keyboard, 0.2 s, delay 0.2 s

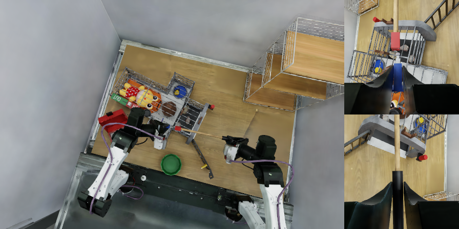R 262 893 59, -67 57 47, 18 -49 85, 18. L -21 894 117, 89 45 5, -19 48 -86, 14. Camera 1117, 0 98 19, 100 0 0

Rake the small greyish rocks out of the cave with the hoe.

R> a7 r3 s1 q1 j1 x18 L> d9 r5 s7 e2 l2 x14
